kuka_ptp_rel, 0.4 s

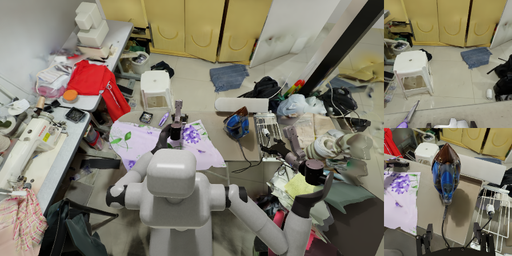R joints -67 46 106 -122 51 60 68, 257 -432 440, 73 32 -60, 39 -92 0, 71. L joints -29 4 41 -88 -54 42 57, 574 15 168, 81 -5 -59, -6 -100 0, 69. Camera -147 -47 1327, 48 -1 -88, 1 -100 2

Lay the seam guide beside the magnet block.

L: PTP_REL {A1 -0.18, A2 -0.30, A3 -4.80, A4 -6.43, A5 -3.32, A6 6.49, A7 7.19}
L: GRIP(70.0)
